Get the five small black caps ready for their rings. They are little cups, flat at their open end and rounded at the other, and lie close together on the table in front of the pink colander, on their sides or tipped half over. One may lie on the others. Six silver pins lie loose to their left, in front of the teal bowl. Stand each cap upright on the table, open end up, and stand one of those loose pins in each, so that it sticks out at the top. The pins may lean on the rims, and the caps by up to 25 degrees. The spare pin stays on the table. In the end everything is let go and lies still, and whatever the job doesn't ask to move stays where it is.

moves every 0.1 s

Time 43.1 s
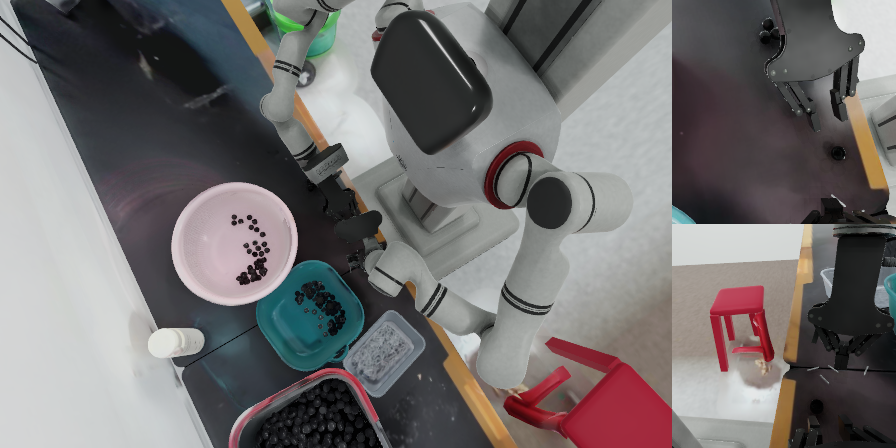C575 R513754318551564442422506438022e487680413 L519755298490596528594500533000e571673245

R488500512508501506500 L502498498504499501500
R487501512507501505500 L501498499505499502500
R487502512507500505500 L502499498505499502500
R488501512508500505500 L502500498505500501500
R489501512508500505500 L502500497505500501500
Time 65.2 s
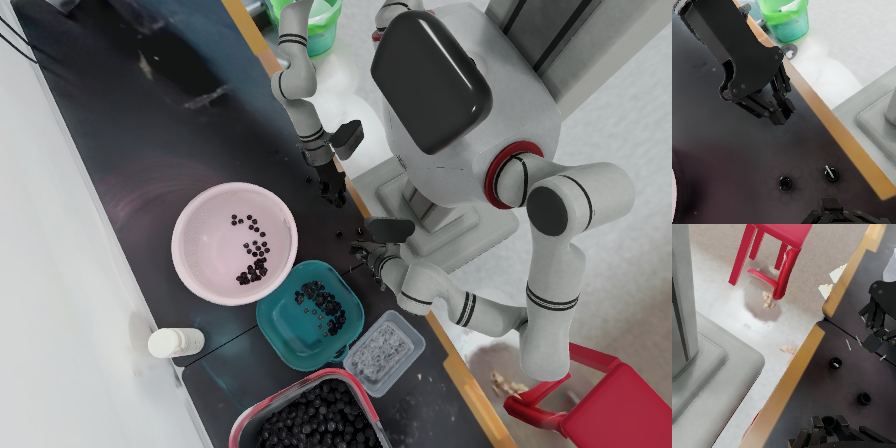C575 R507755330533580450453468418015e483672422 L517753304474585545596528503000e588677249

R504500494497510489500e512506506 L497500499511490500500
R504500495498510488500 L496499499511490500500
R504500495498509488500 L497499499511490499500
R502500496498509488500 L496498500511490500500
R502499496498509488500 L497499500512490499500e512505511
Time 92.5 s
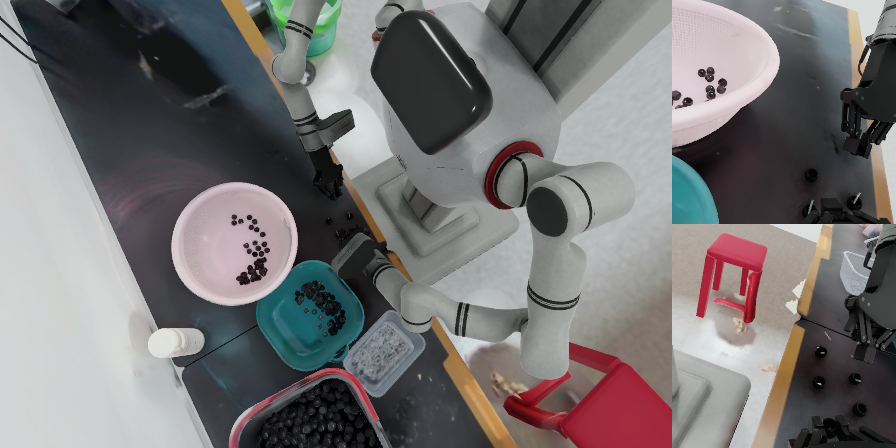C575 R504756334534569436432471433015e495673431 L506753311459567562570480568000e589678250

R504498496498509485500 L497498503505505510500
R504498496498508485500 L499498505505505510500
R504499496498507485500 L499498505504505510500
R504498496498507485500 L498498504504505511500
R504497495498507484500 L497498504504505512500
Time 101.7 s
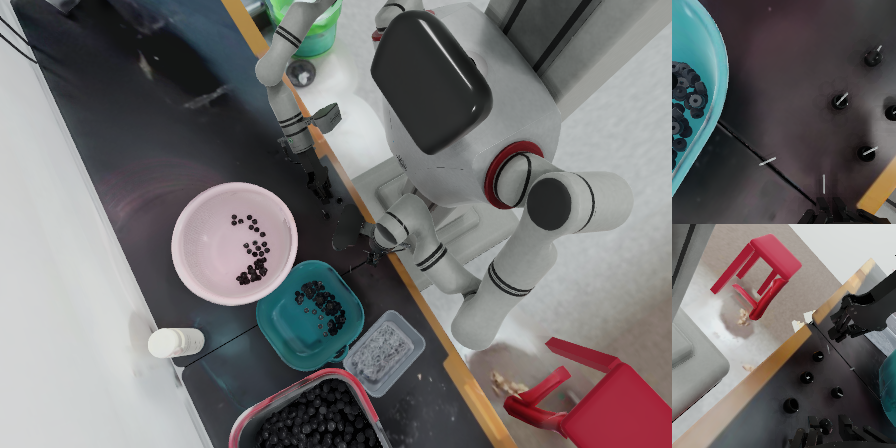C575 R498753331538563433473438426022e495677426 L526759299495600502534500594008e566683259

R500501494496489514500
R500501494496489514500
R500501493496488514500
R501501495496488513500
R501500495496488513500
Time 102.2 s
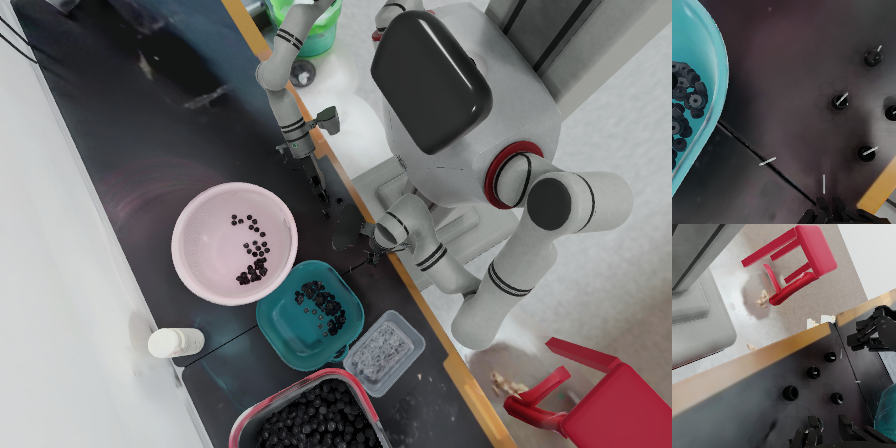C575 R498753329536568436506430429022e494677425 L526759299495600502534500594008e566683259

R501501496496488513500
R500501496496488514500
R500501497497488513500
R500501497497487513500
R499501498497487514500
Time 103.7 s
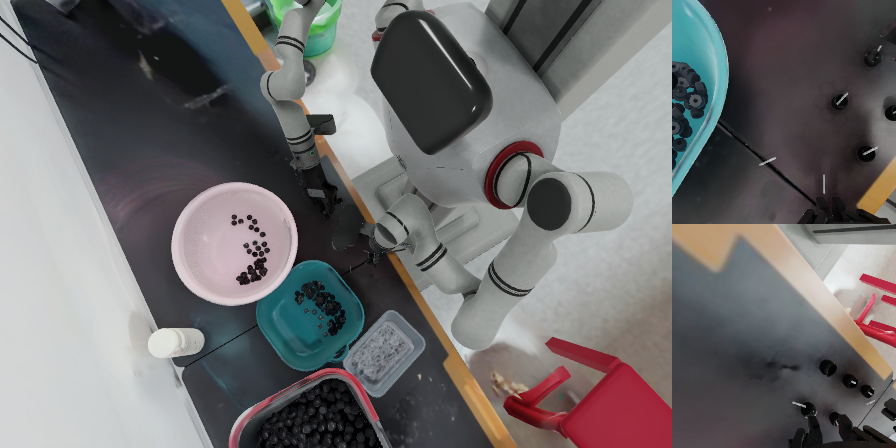C575 R498754325527579446587455478022e487675421 L526759299495600502534500594008e566683259

R500501498498486512500
R499501499498486512500
R499501498498485512500
R499501498498486512500
R499500498498486512500
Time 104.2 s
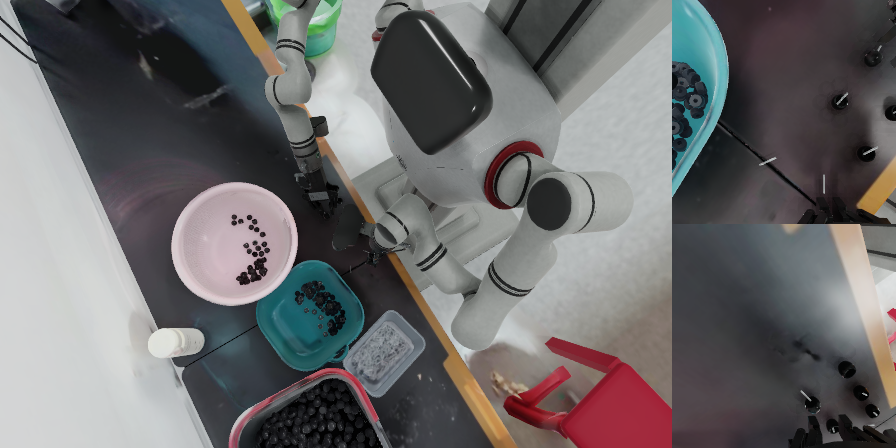C575 R498754324524583449596473501022e484674419 L526759299495600502534500594008e566683259

R499500498498485511500
R499500498499485511500
R499501498499485511500
R500501498499484511500
R499500498499487510500
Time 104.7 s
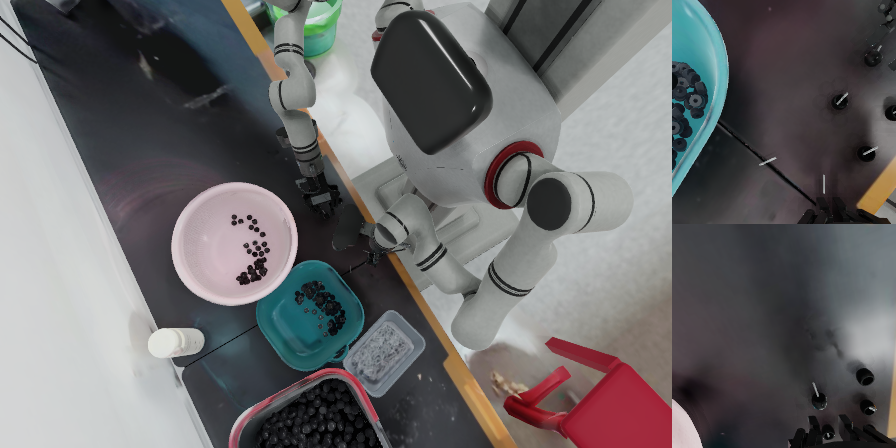C575 R498754323521586453596493528022e479673415 L526759299495600502534500594008e566683259

R499500498499489508500
R500501500500493504500
hold
R499501501
hold
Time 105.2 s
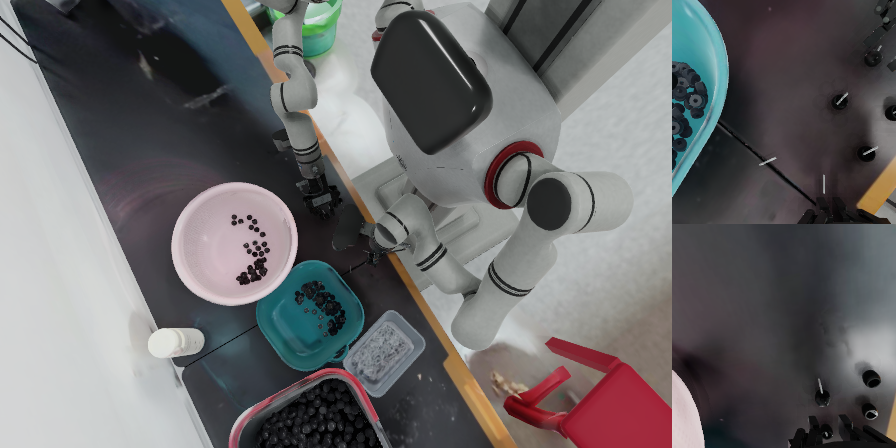C575 R498754322520586454593499538022e478672413 L526759299495600502534500594008e566683259

hold
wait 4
R499504504 L495501502
R497507507500499500500 L490502503
R496509508500498500500 L487502505
R496510507 L487502507
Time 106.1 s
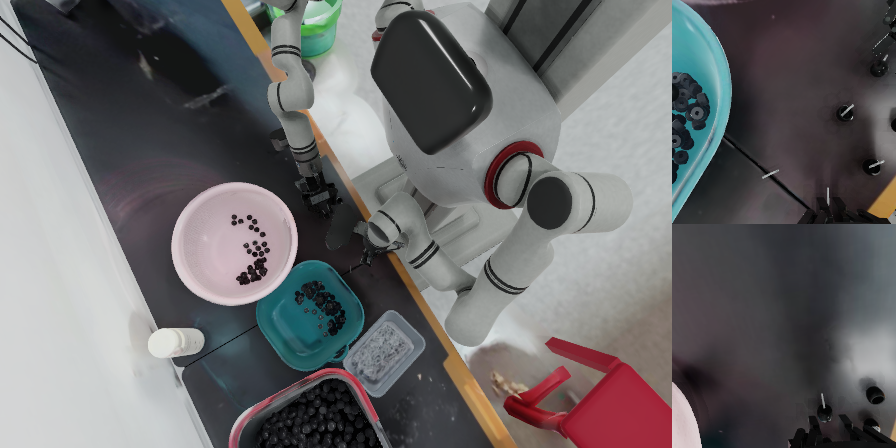C575 R496757325520587454591500541022e478671414 L523760299496600501534500594008e563683261

R499509502 L488504507e486495501
R502508498 L490506505e487494499
R504506495 L495506502
R503505495 L499505500
R502504496 L500504500
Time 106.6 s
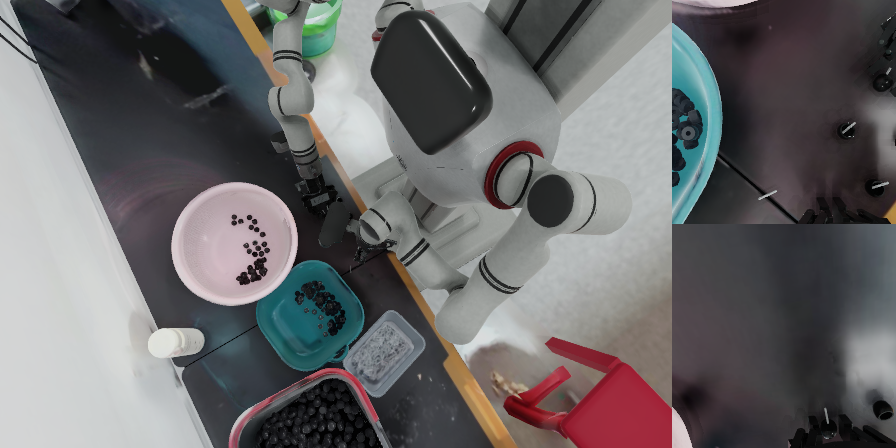C575 R496761325520587455592500540022e479673413 L519762301496600502534500594008e559682261

R502503496 L500504500
R502501497500500500488 L500504500e495495495
R501500498500499500488 L500504501e494494495
R501499498499499500493 L500503500500501500493
R501499498 L500503501500500500494
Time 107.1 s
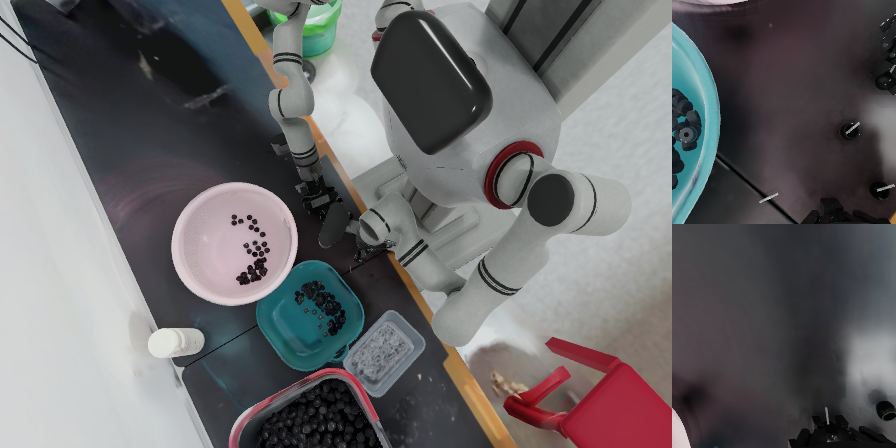C575 R496761324520587455591500541015e479673413 L519763301495600501534500594000e558681260

R502499498 L501502502
R503498497 L501502501
R503497495500500500505 L501499501
R504496493 L501496501e494494495
R503491494 L501493501e493493493
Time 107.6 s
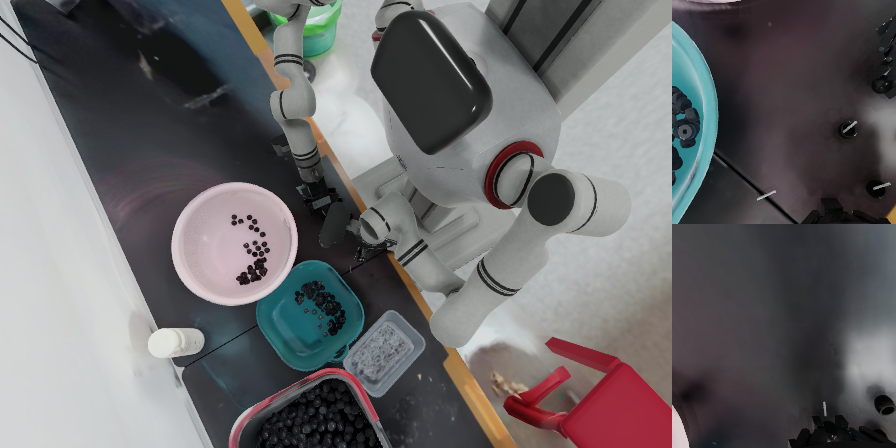C575 R498760323520587455591500541015e478673412 L520763301496600502534500594000e557680259

R502487495 L499491500
R499489499500505497500 L499491502503501501500
R497493502501510494500 L499491504505501501500
R497495505501513491500 L499493504507501502500
R497495505501514490500 L498493506508501503500
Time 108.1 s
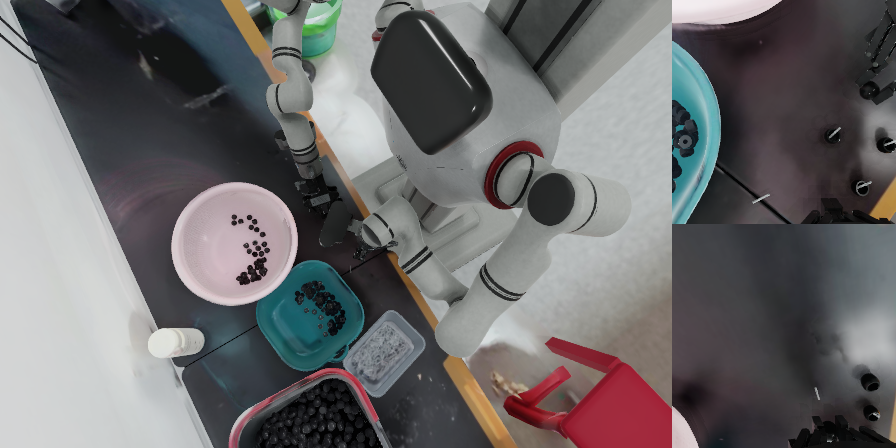C575 R497756323522585453596490527015e479673414 L519758303493599509536494593000e559678255

R497496505501516490500 L498493505508501502500
R497496506502516489500 L497493507508502502500
R497497506502515489500 L497494507508502503500
R495498506502515489500 L498495508508503503500
R496499507502515489500 L498495507508503503500
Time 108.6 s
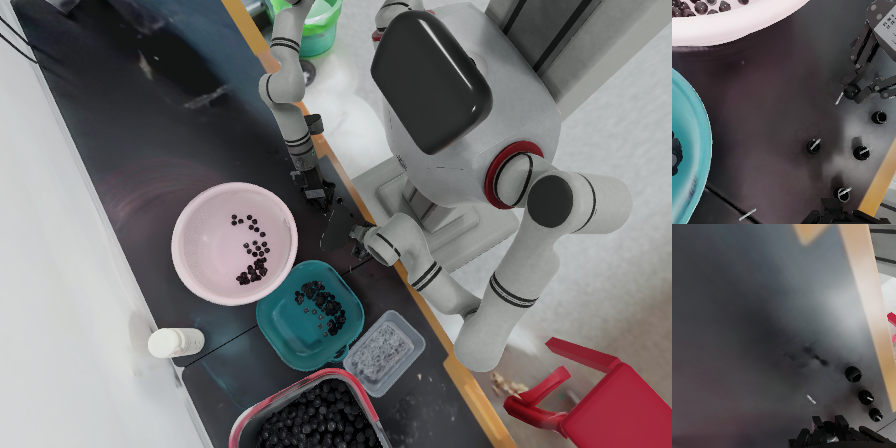C575 R496754326525582449596470500015e482673420 L517755307489597524542483589000e565677250

R496499506502515489500 L497495508508503504500
R497500506502515488500 L497496508508503504500
R496500506502515488500 L497496508508504504500
R497500506502515488500 L497496508508504504500
R497500505502514488500 L497497508508504504500
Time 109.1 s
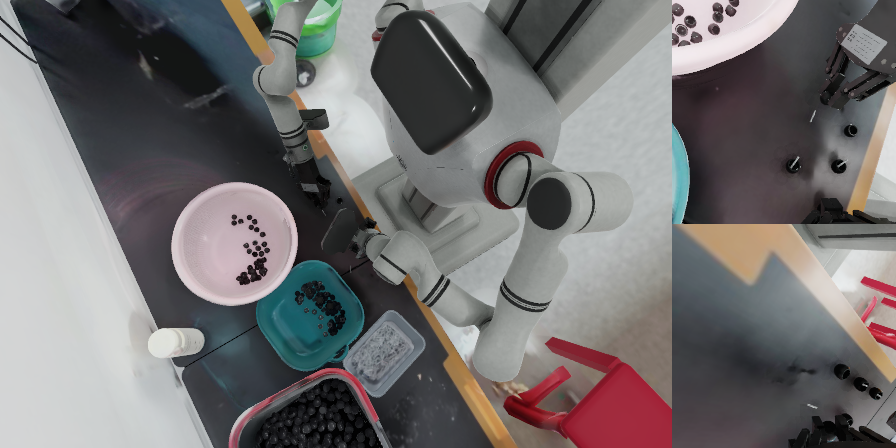C575 R494754329529579445583451474015e486673423 L516753311485591538551474582000e571676247

R498501505503514488500 L497497508508504504500
R497500504503514488500 L496497508507504504500
R498500504502514488500 L496498508507504505500
R498500503502514487500 L496498508507505506500
R500500503503514487500 L497499507507505506500
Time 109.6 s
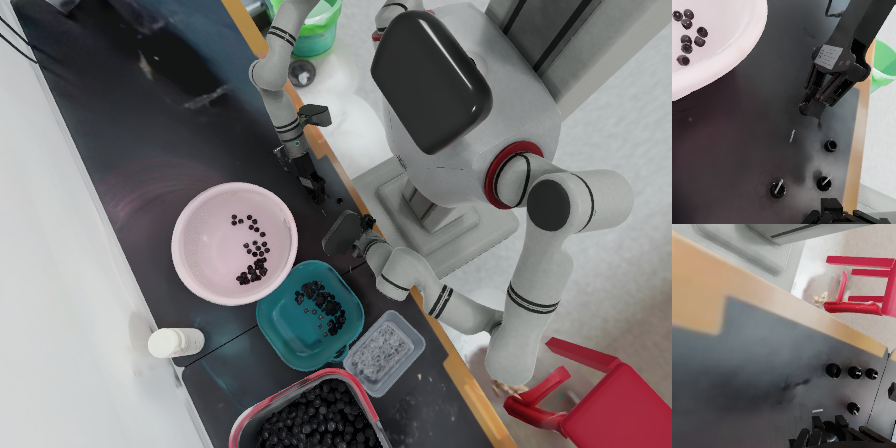C575 R493755332532575442561437452015e488674425 L514752316481584551562470572000e575675246

R499500501503514487500 L497498508507505506500
R499500501503513487500 L498499507507505506500
R499500501503513487500 L497499506507505507500
R500499500503513487500 L497499504507505507500
R500500501503513487500 L497499504507505507500
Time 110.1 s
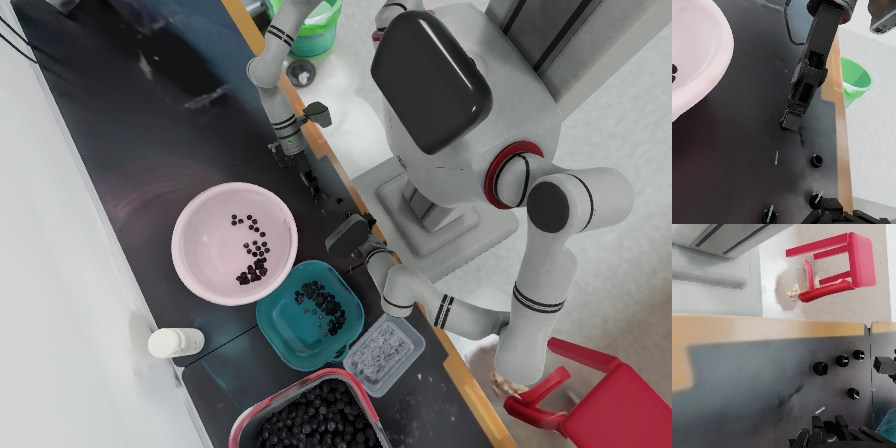C575 R492755333534571439531430436015e490674425 L513752319477574563575472560000e579676247

R500499500503513487500e507506498 L498499505506505507500
R500499500503513486500 L498498506506506508500
R501500500503512486500 L497498505507506509500e508510511
R500500500504512486500 L498499504507505509500e507511513
R499499500503512487500 L500499505506505509500
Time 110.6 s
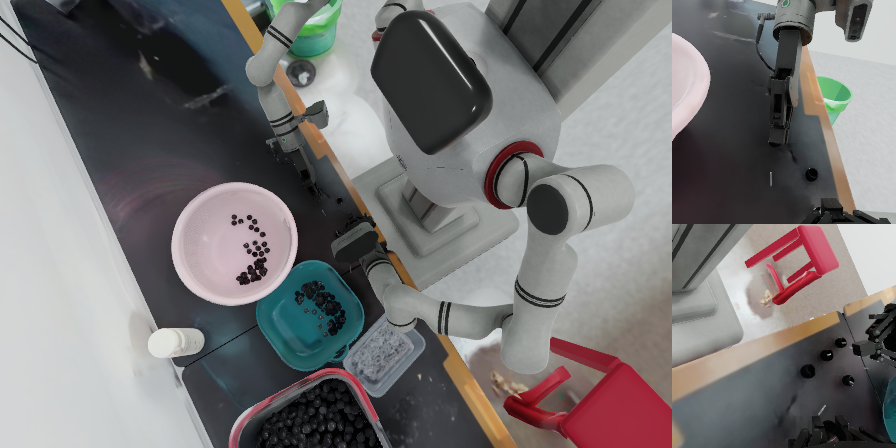C575 R492755334537567436498431427015e491676425 L512751321474563573586481547000e582680252

R499499499503511487500 L499498505506506510500
R500500500504512486500 L499498505506506510500
R500499499504511486500 L499498504506506510500
R499499500504511486500 L498498504506506512500
R499499500504511486500 L498498504506505512500
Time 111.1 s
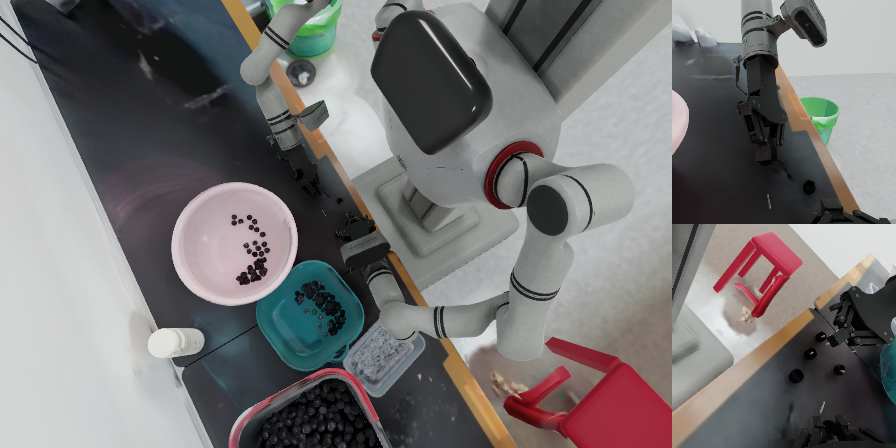C575 R491755335540563433466442426015e491677424 L511751323472550582594498534000e581683256

R499499500503511486500 L498498505504503506500
R499499499504511486500 L498499505
R500498499504511485500 L497498504
R500498499504510486500 L498499502
R499499500504510485500 L498500502
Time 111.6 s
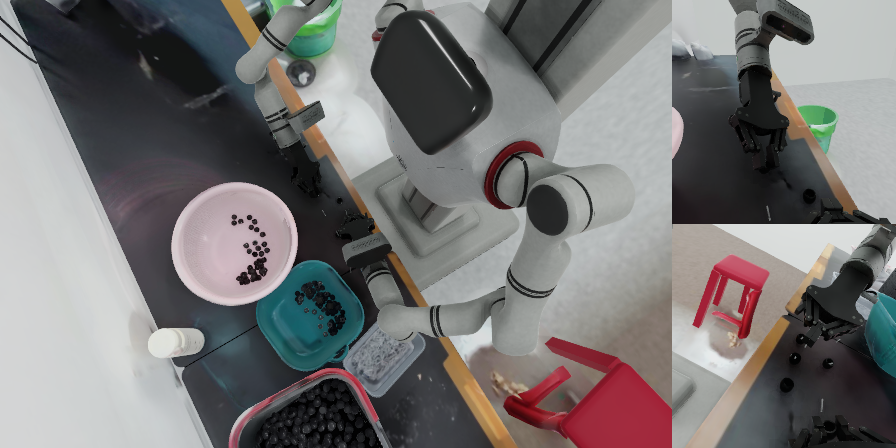C575 R491755336542558430438461431015e490677422 L511751324472547584595499533000e579685258

R499499500504510485500 L498500503
R500499499505510485500 L498500504
R500499499504509486500 L498500503
R500499500504509486500 L498500503
R500499499505510485500 L498501503
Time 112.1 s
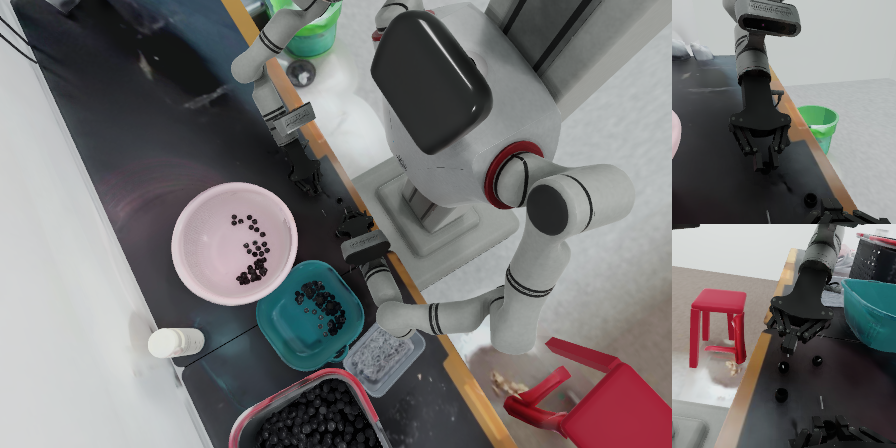C575 R490755337544553427419487442015e489678419 L510751326472547584595499533000e579685259

R499498499504508487500 L498500503
R500498500503506488500 L498500503
R500499499502503493500 L499500502
R501499497
R501499497e504503500
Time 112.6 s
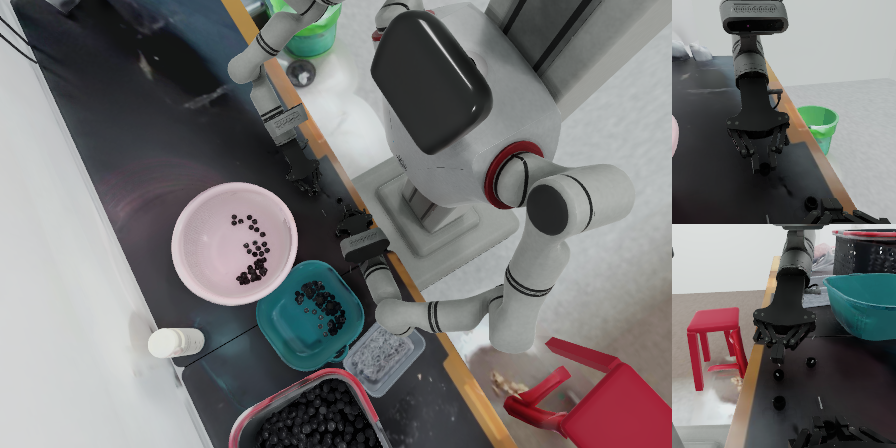C575 R489755337545550426415500448015e488678417 L510751327472547584595499532000e579685259

hold
R502500499
hold
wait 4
R500503500 L498501503
R499507501 L495501507
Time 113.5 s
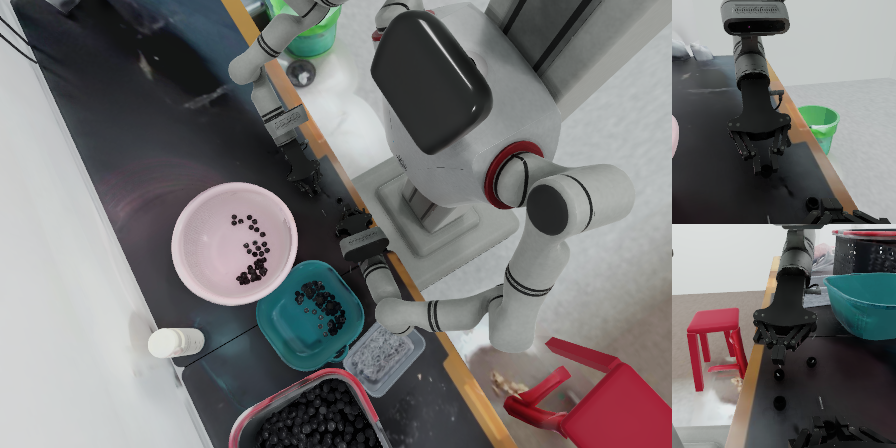C575 R490756337546550426415501448015e488679416 L509751328471547583594499533000e578685260

R499508501 L494501511
R499506499 L493501512
R499505499 L493501513
R499505499 L493501513
R500504499 L493502512
